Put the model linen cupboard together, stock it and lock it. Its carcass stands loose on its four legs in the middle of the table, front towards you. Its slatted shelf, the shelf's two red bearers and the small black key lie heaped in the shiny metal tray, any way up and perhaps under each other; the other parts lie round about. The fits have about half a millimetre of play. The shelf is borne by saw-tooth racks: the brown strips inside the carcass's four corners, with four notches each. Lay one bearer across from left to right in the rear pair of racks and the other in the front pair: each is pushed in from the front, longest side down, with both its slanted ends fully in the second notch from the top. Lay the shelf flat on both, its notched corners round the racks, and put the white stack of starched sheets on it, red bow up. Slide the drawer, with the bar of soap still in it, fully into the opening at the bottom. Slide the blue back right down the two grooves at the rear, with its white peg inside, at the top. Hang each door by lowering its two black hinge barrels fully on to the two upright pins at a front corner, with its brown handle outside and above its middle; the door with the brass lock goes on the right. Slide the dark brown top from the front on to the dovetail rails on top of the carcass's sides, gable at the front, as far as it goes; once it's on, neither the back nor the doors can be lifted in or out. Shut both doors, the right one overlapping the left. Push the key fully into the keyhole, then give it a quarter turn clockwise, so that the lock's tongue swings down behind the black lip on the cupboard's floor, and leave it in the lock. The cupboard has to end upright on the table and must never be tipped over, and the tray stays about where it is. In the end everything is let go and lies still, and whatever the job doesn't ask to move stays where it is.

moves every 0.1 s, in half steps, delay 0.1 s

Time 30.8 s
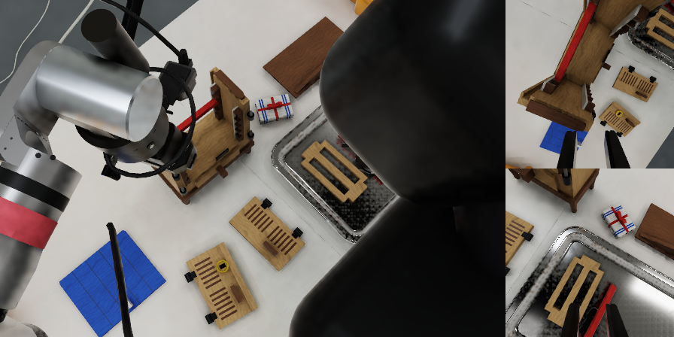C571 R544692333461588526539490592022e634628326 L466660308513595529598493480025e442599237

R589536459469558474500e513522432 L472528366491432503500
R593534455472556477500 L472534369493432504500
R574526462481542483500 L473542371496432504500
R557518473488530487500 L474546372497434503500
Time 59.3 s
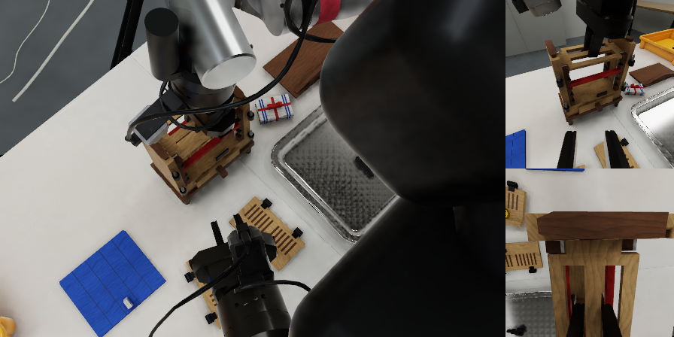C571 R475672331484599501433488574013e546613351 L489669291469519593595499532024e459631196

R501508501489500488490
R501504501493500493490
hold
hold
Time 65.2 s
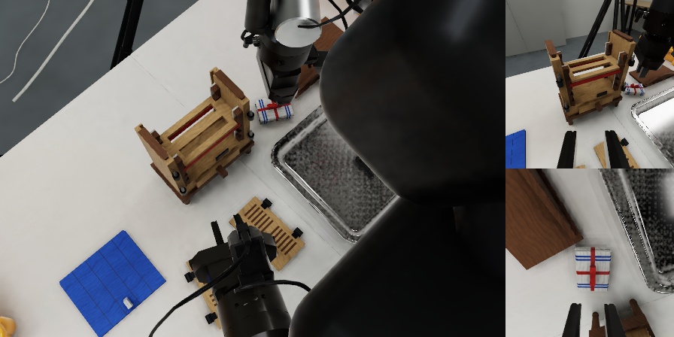C571 R509701362494600496525498403019e575622359 L489669291469519593595499532024e459631196

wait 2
R497524500
R500550500
R503560497
R503554497
R501536499
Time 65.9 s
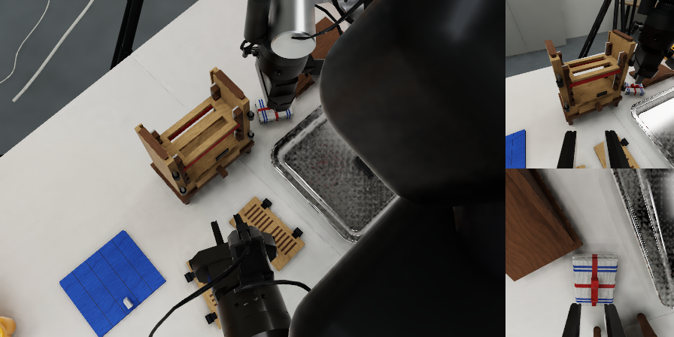C571 R509710362493600496525498403019e574625357 L489669291469519593595499532024e459631196

R503526497
R501520499
R503520497
R501512499499500499482
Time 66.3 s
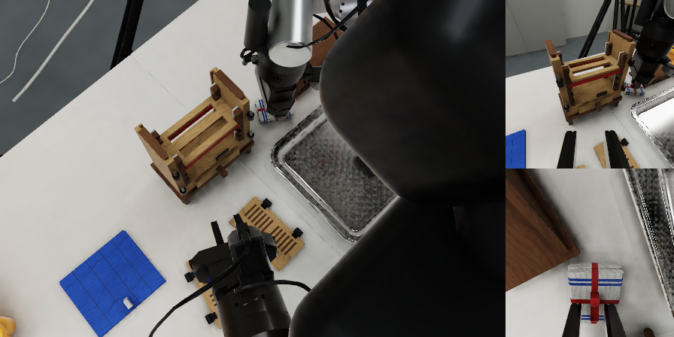C571 R509715362493600496525498403019e572627355 L489669291469519593595499532024e459631196

R501504499499500499482
R500500497500500500493
R501500499500500500494
R501500499500500500494
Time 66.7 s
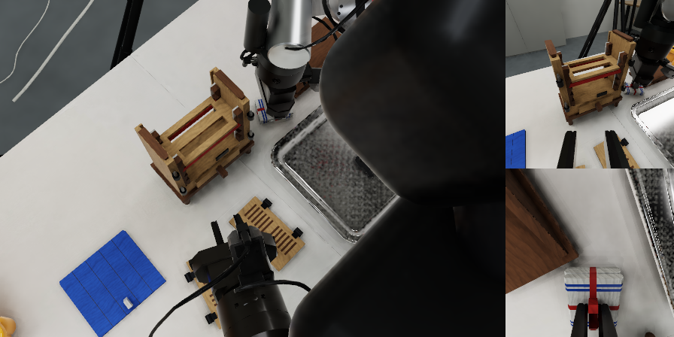C571 R509716362494600496525497403008e572627355 L489669291469519593595499532024e459631196

R503502500500500500494
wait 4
R500468500
R500438500
R504394502499494501494
R513368499497490503494
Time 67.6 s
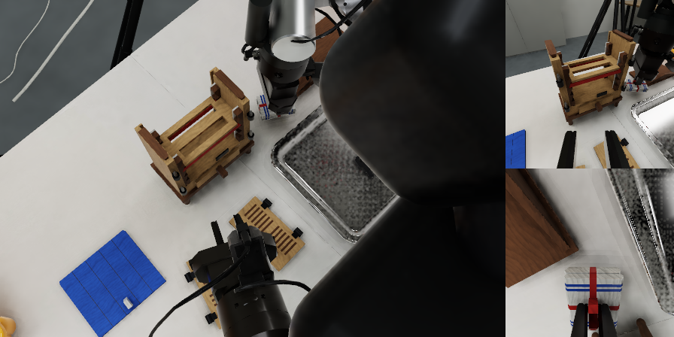C571 R510708361495600495526496403008e575624357 L489669291469519593595499532024e459631196

R520356498498486504494
R523358492498484504494e542450526
R506358480500480503494e518458519
R491360467500476503494
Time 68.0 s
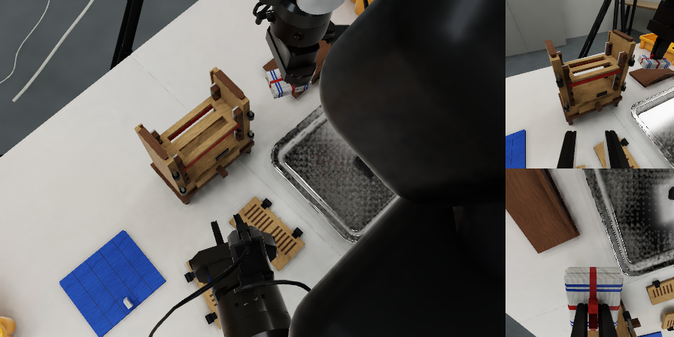C571 R515677358494600492537495407007e580612364 L489669291469519593595499532024e459631196

R453380448501472504494
R423400438501472504494
R396436420501470501494
R383464421503474500494e369472468
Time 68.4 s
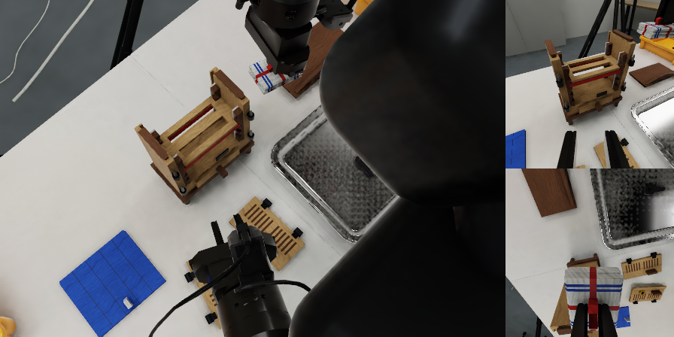C571 R505658348494599491553495415008e570606364 L489669291469519593595499532024e459631196

R379492420503476500494e368472452
R378504425506478500494
R408538447504484499494
R437564469503490500494
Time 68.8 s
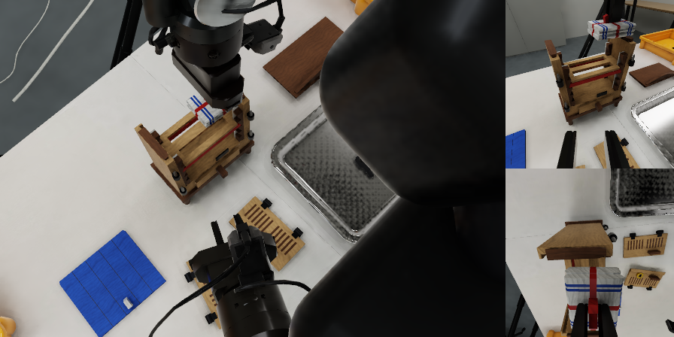C571 R479659332496600493567497426008e545604354 L489669291469519593595499532024e459631196

R472572494
R489564500
R498536504
R500512500
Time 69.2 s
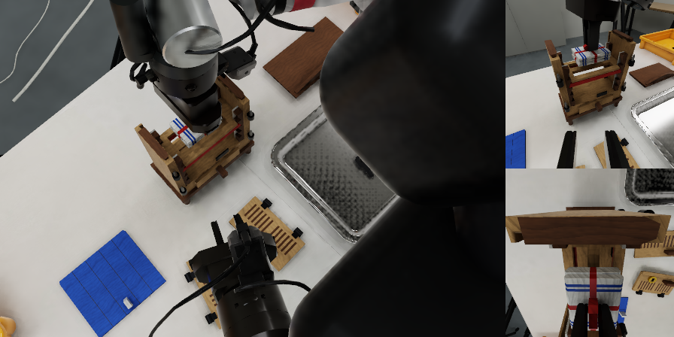C571 R476671332497600494568498426008e540607349 L489669291469519593595499532024e459631196

hold
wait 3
R497504500
R499512499
R501516499
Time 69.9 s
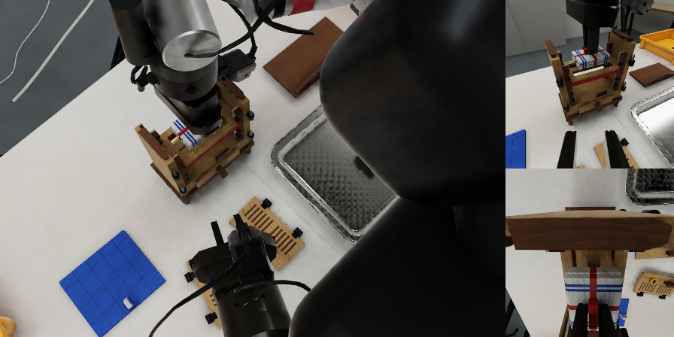C571 R475672331496600494568498427008e540608349 L489669291469519593595499532024e459631196

R503518500500502500494
R500510500
R501504499
hold
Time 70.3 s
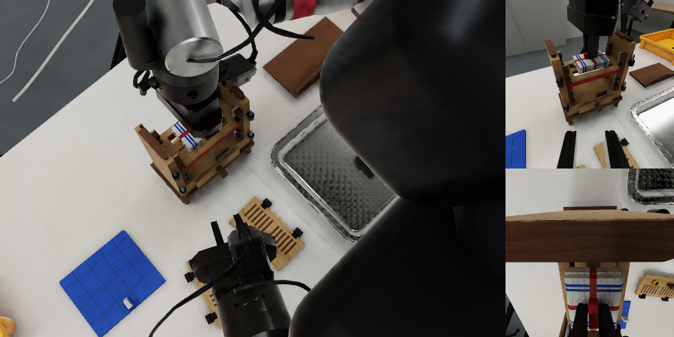C571 R475674331496600494567498426007e541609348 L489669291469519593595499532024e458631196

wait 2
R500500500500500500514 L482514487493496496500
R500500500500500500514 L465528475485492490500
R500500500500500500511 L439548456475484485500
L423560446471480481500
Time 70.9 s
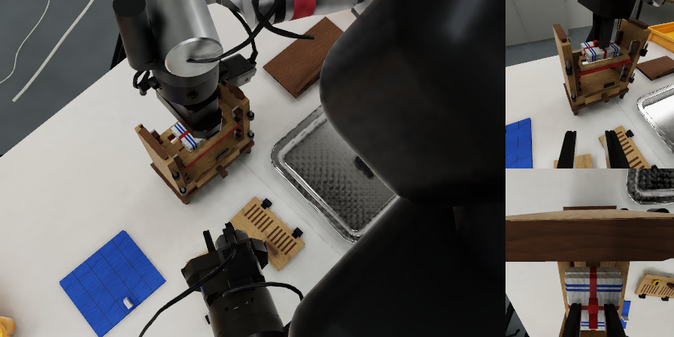C571 R475674331496600494567498426020e541609349 L482676286465531588592496538024e456626194

R500472500 L412566437468478481500
R500442500 L407568437466478482500
R519424526511496503500 L407568437464476482500
R541426549521494505500 L407566437464476482500
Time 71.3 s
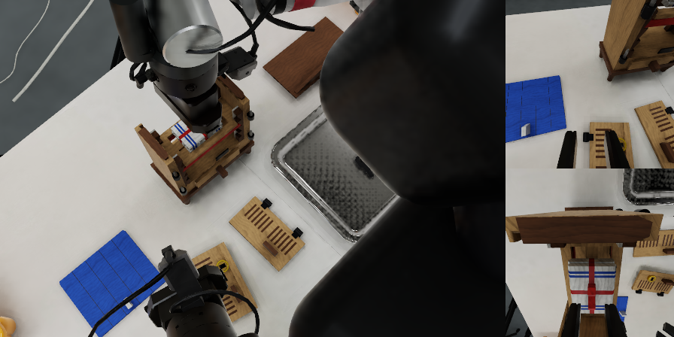C571 R476667332496600495568499426020e542606350 L468689274460555574585493552024e451616191

R570460579534492504500 L411562442468478481500e487458495
R587490597541490505500e582470560 L412560443469480482500e490468498
R601512603545488504500e596474557 L434546455478484488500
R601510603547486505500 L453530471485488493500
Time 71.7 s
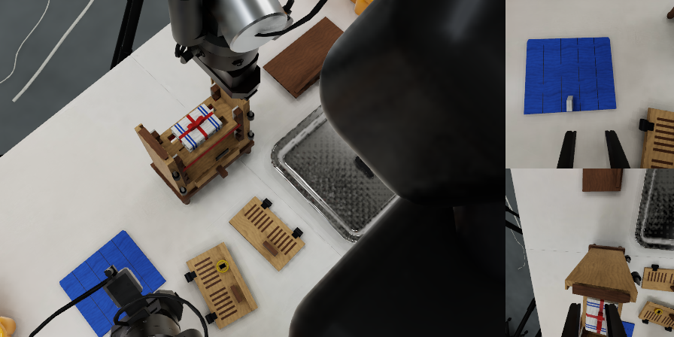C571 R493660351491597524572523435020e557600361 L450703261459576550575497566024e448608191

R596516591551480507500 L478514488493494496500
R589522584552476508500 L490502496
R568530551549470511500
R553534529548464512500
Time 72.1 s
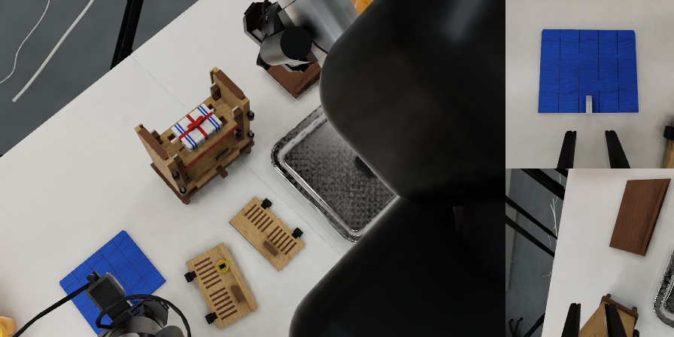C571 R509663368477580555578549462020e575599367 L447705259459578547573497568024e447607192

R533540488541458514500
R522544465536456515500
R506546425529452516500
R499548398525450517500
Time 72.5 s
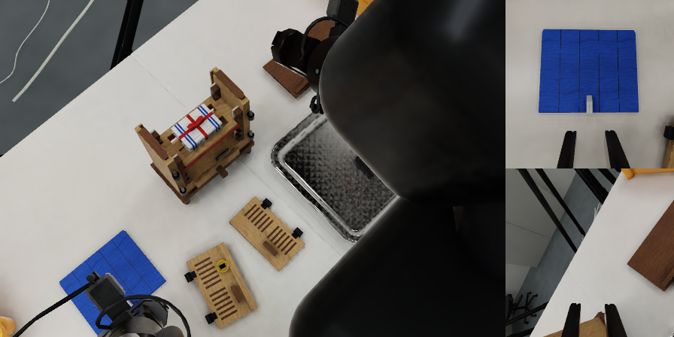C571 R512669364452560564577564499020e583606366 L447705259459579547573497568024e447607192

R496536374518450522500e525586465
R499528366512454521500e535584458
R506514361505458523500
R510502360502460523500
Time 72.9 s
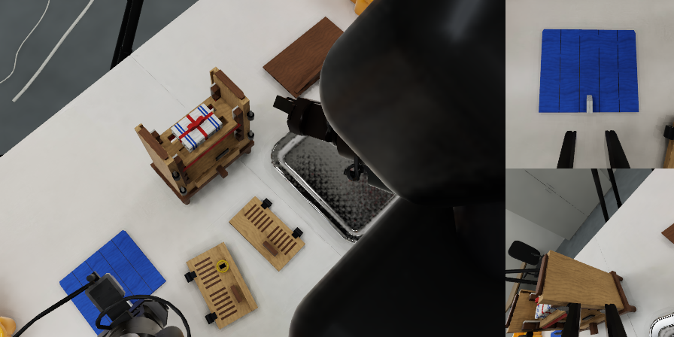C571 R510674339423541548559574532020e588622359 L447705259459578547573497568024e447607192

R511492364500462523500e539554457
R513488369498464521500e549552453
R513492407498478516500
R508494434497484511500
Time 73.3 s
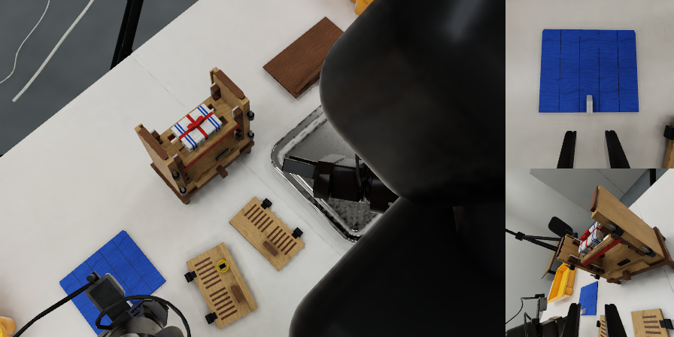C571 R512672312407527526536582545020e594632352 L447705259459578547573497568024e447607192

R505498468500492506500e520512483
R502502490e521506491
R501502504
hold
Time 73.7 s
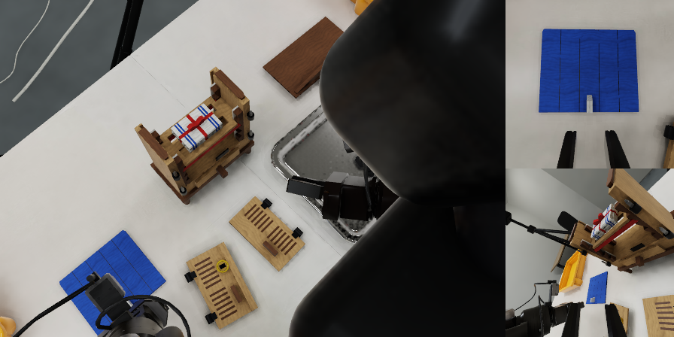C571 R513671306405523521530583546020e597635348 L447705259459579547573497568024e447608192

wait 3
L490524510
L483546519
L481550524
L484542524
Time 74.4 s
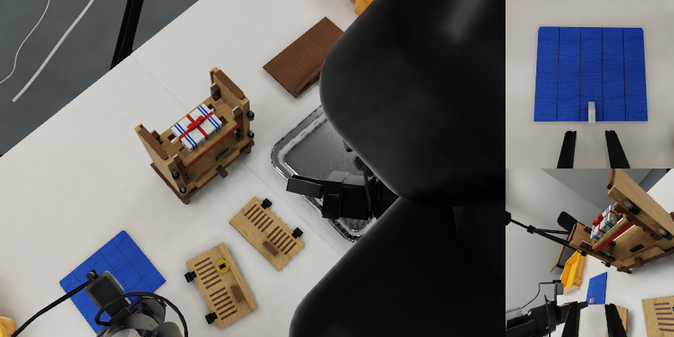C571 R513671306405523521531583546020e597635348 L445710261459579547573497568024e448611194

L488530517
L493520513
L494516511
L494514511
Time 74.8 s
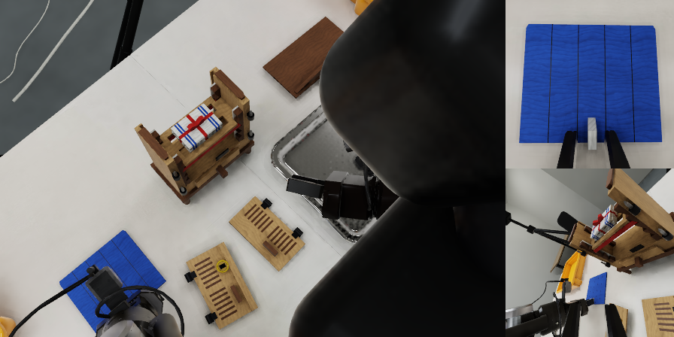C571 R513671306405523521531583546020e597635348 L443716263459579546573497568024e448616197

L497508508500502500476
L498504504500502500476
L498500504500500500488
L498500504500500500493
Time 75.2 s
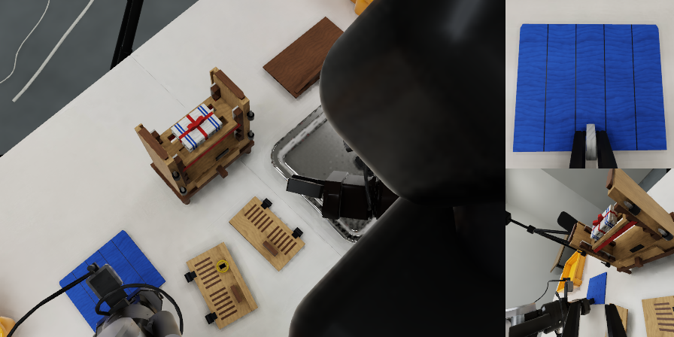C571 R513671306405523521531583546020e597635348 L442718264460579547573497568008e448616198

L500500503500500500493
L500500503500500500493
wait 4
L500470500
L500440500
L488402517495520515493
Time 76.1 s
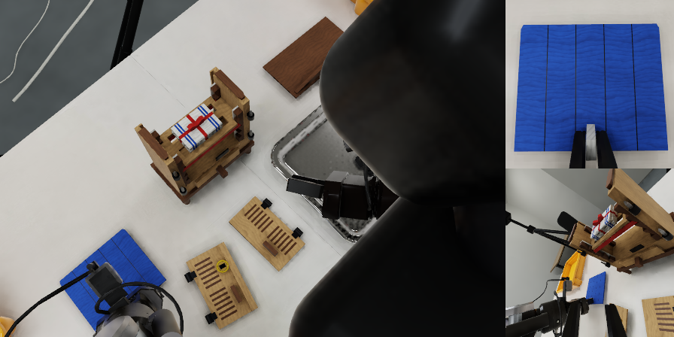C571 R513671306405523521531583546020e597635348 L443714264460579546573497568008e448614198

L481380532488540528493
L476376548485558536493
L473382553484566544493
L472384555482566548493
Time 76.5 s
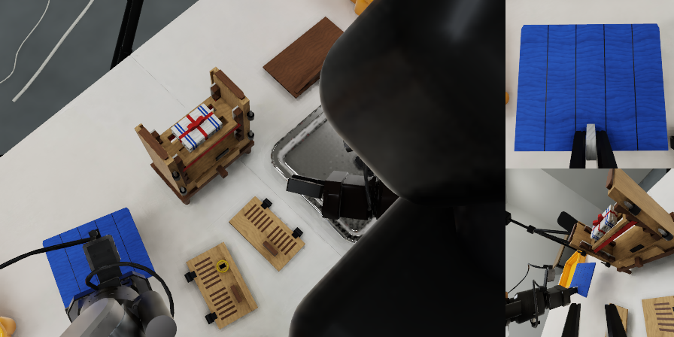C571 R513671306405523521531583546020e597635348 L439692271460576552590520539008e444601198

L475384555479566548493
L475384555478564549493e496458504
L473384553478564552493e497462503
L478388555478562552493
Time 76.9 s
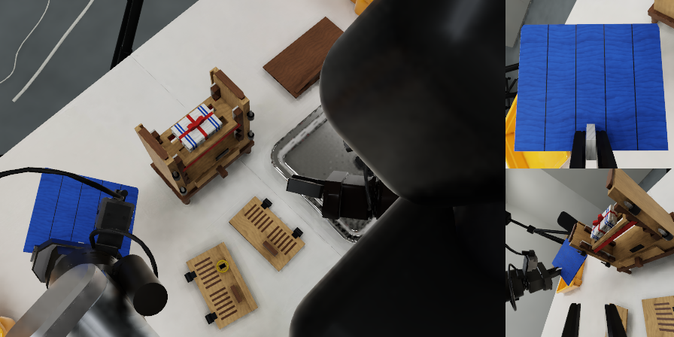C571 R513671306405523521531583546020e597635348 L435670282463572559583554488008e442591200

L480388558476558553493
L490396562475558555493
L497402566475558555493
L511414570472556555493
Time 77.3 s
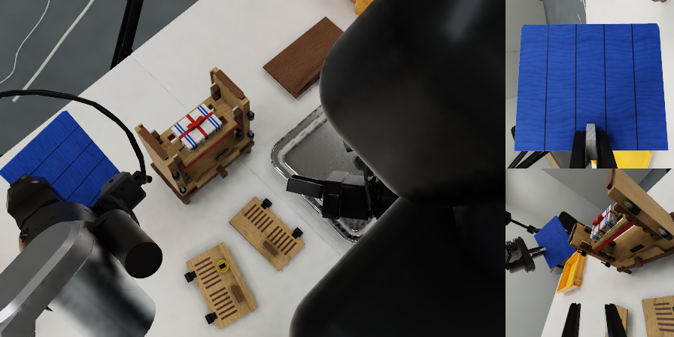C571 R513671306405523521531583546020e597635348 L432649293462569561543572445008e441585205

L518420571472552557493
L535438577470552559493
L548452582469550560493e494520595
L570470591468548562493e503528622
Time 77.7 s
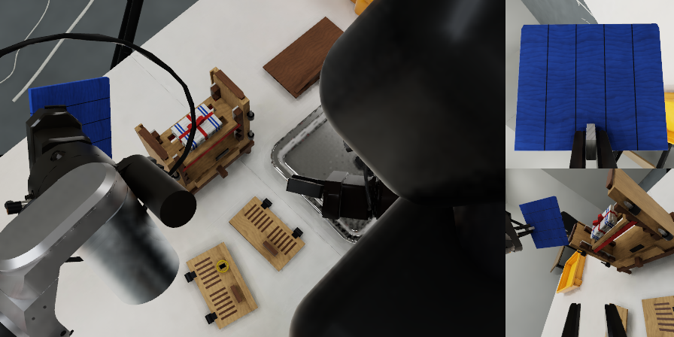C571 R513671306405523521531583546020e597635348 L436635308457567561486562423008e439584219

L584480597469546560493
L597494598468544559493
L597500595469540557493
L586504573475532541493e554472614
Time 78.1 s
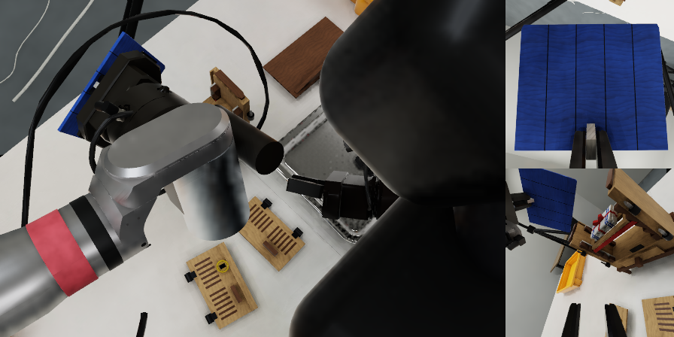C571 R513671306405523521531583546020e597635348 L456633329448560561436520426008e444587247

L570504550484522524493e549462583
L552502525491510508493
L548506509494504497493
L527502502e517484520
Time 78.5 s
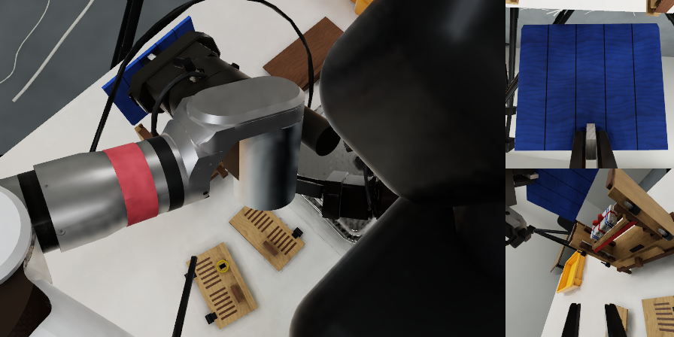C571 R513671306405523521531583546020e597635348 L468634335449562560428508431008e452583261

L508496503e508480509
L499496501
hold
hold
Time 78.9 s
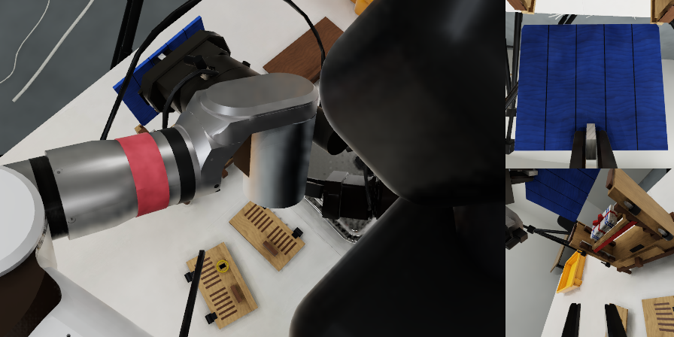C571 R513671306405523521531583546020e597635348 L469634336450562561428509431008e453582263

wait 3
L500508500500502503493
L500514500500506503493
L501520499e507484504
L500522497e510480510
L500510497
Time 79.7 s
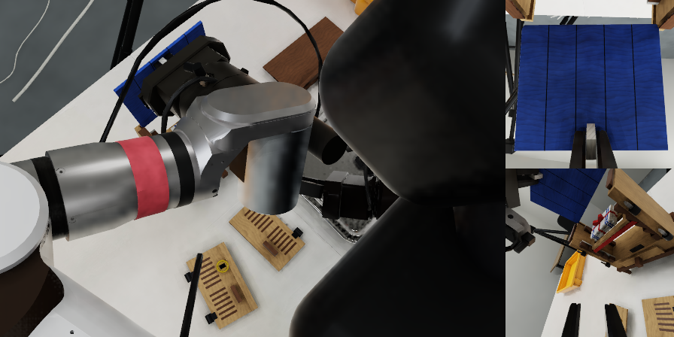C571 R513671306405523521531583546020e597635348 L469637336450561562427509433008e454581263

L499506496
L497502497
L497502497499500501493
L500506500496500504493
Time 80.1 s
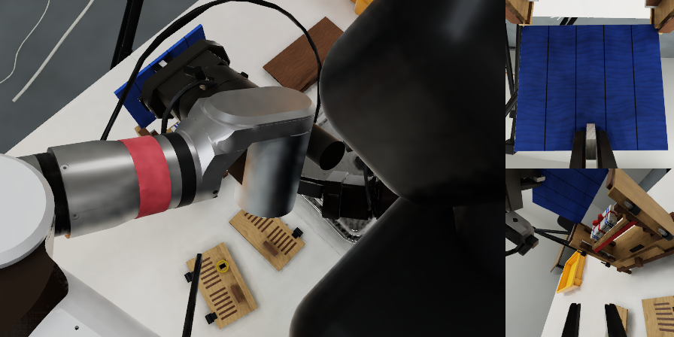C571 R513671306405523521531583546020e597635348 L469638335451561562426508433008e454580264

L504510502494500508493
L504514504493498510493
L506514506491498508493
L501510501494500506493e514492514
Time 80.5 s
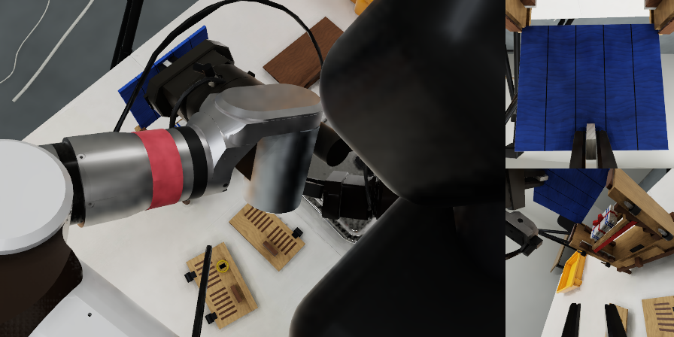C571 R513671306405523521531583546020e597635348 L470640337447561559426501433008e457580267

L499504499e507490504
hold
hold
hold
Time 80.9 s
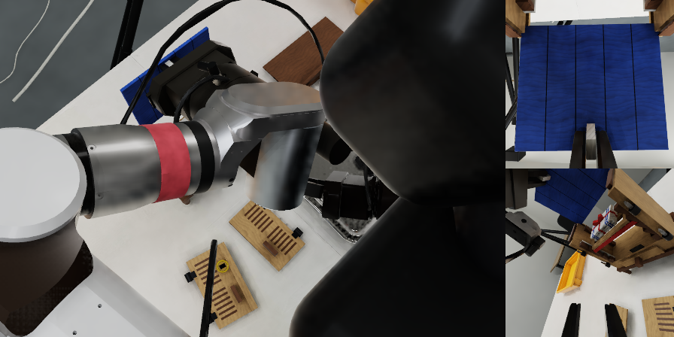C571 R513671306405523521531583546020e597635348 L470640337447561559426501433008e458580268

hold
L500514500
L500524503
L499538501
L500544500
L501550499
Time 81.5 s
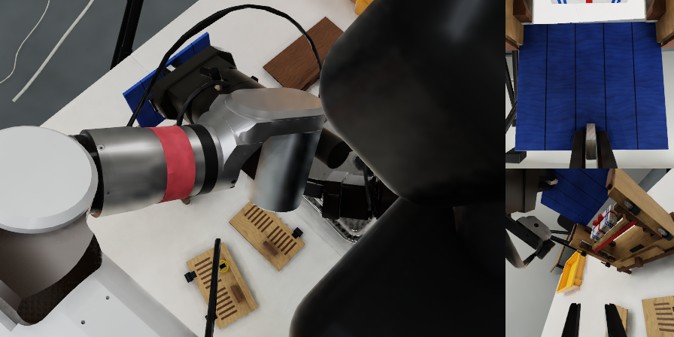C571 R513671306405523521531583546020e597635348 L470645337446560559426500433008e459583269

L501552499
L501554499
L501554499
L501554499
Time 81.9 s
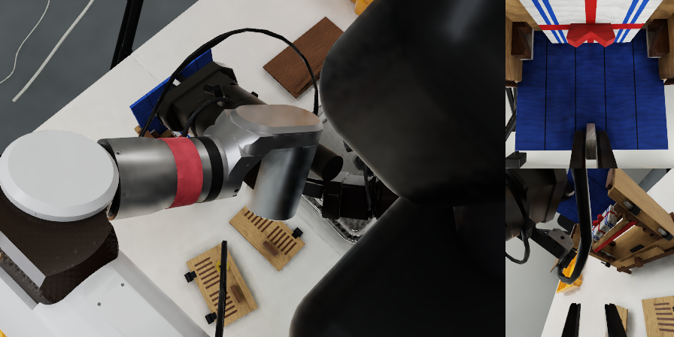C571 R513671306405523521531583546020e597635348 L470656337446560559426500433008e460590271

L501552499
L501552499
L503552500
L503542500e502542493
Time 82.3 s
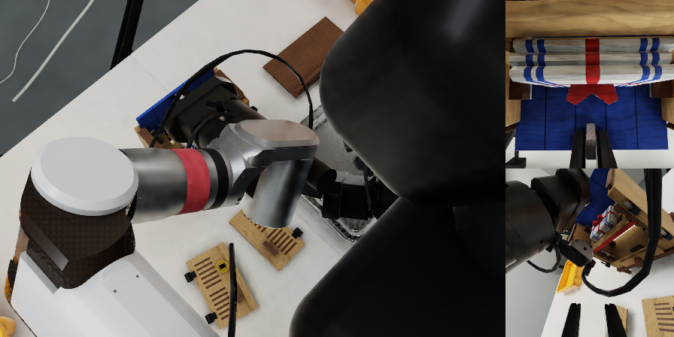C571 R513671306405523521531583546020e597635348 L470664337446560559426500433008e462596272

L501532499e497538491
L501522499
L503518500
L503512500
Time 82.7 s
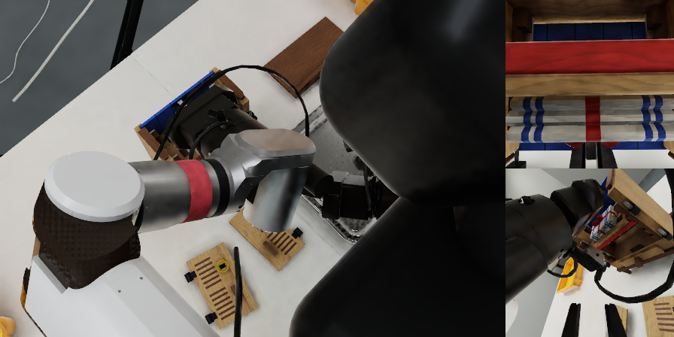C571 R513671306405523521531583546020e597635348 L470669337446561559426499433008e462601271

L503506500
L503504500
L503504500
L503504500
hold
L503504500
L503504500
R508506517503492500500 L501504499500500497514
R513512534507484502500 L501502499500500497513
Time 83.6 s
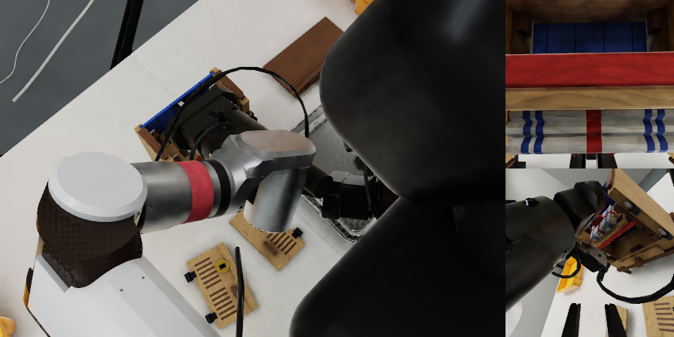C571 R513671306405523520530583546020e598633349 L470670337446561559426500433009e462602271

R513516546513480502500e539446532 L501500499499500499511
R510514543513480502500e543452522
R508510531507492499500 L514480489
R503502511 L525462476e493490496
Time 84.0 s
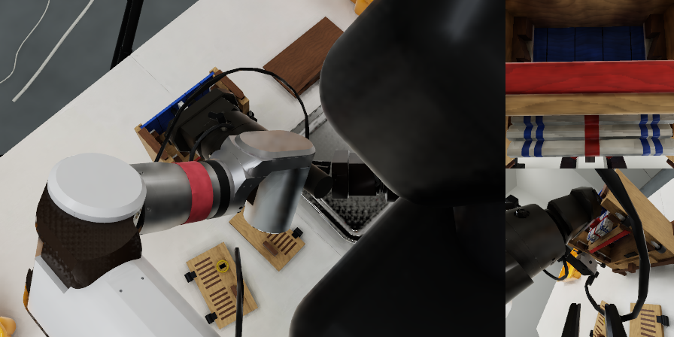C571 R515674315403521509523580556020e603625355 L471670336447561558426500433020e462602271

L540450458e496486498
Re519504490 L549448444
Re520504489 L561454431490512510500
L568460424477522519500
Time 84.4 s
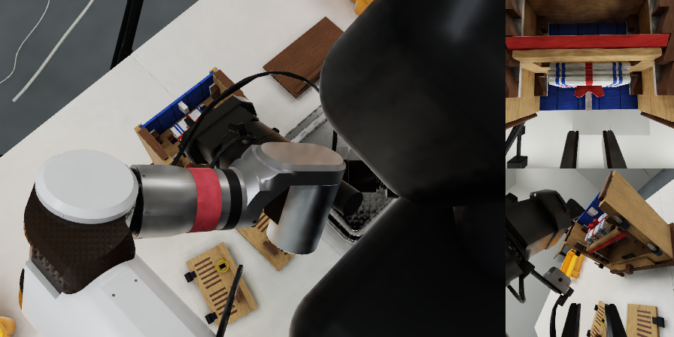C571 R515674314403522509523580556020e605624354 L479661327446561558426498433020e463599272

L551490440460534533500e556432549
L529510464451546547500e559436544
L518524469448548550500
L530518465447536540500
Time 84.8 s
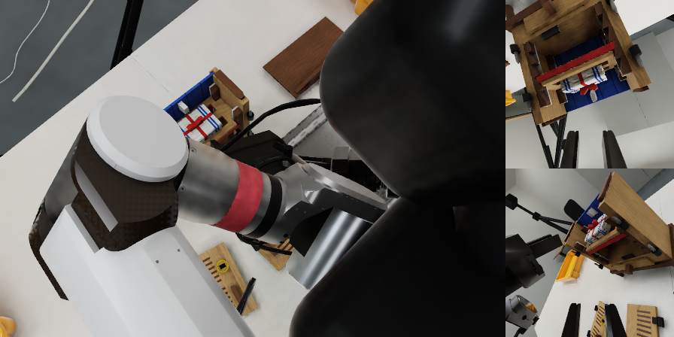C571 R515674314403522509523580555020e606624354 L488661315444564553417455466020e473588280

L522508479470514521500
Re510502493 L508494500494506508500
Re510502493
hold
